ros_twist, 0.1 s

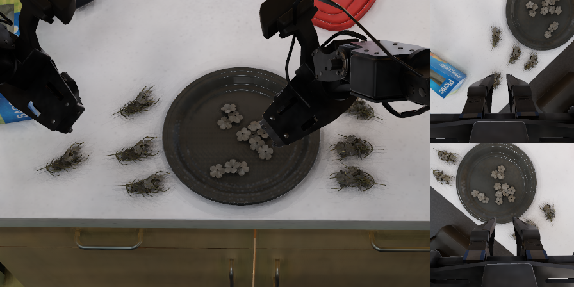R 434 -61 127, 28 26 -92, 68 -73 0, 30. L 443 223 147, 30 -30 -91, -70 -71 0, 21. Camera -1 -1 852, 48 5 -88, 3 -100 -4

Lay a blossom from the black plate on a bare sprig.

right_twist: {linear: {x: 0.061, y: 0.018, z: -0.094}, angular: {x: 0.18, y: -0.07, z: 0.66}}
right_gripper: {position: 0.029}
left_twist: {linear: {x: 0.092, y: -0.028, z: -0.108}, angular: {x: -0.16, y: -0.08, z: -0.55}}
left_gripper: {position: 0.020}
